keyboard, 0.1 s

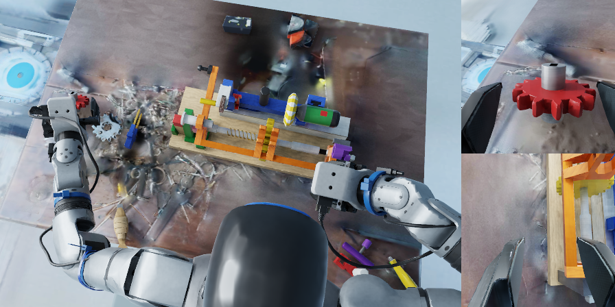R 151 719 186, -55 76 34, 22 -26 94, 43. L -335 832 386, -19 36 92, 98 14 15, 77. Camera 859, 0 95 31, 100 0 0

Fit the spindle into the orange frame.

R> x1 L> w1 x2
